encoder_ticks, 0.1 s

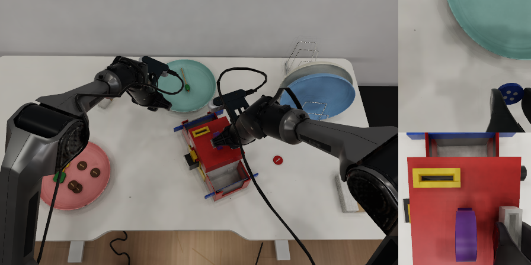R joints 33 108 -62 -9 30 17, 337 -104 140, 24 9 -97, 37 -93 1, 15. L joints -21 137 -100 0 42 6, 475 116 74, 20 -10 -97, -45 -89 0, 25. Camera -2 1 854, 44 -2 -90, -1 -100 2
2418,3281,1344,1948,2394,2245,15,1808,3603,913,2045,2529,2113,25

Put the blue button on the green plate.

2426,3279,1342,1966,2401,2246,0,1785,3660,802,2054,2546,2079,18
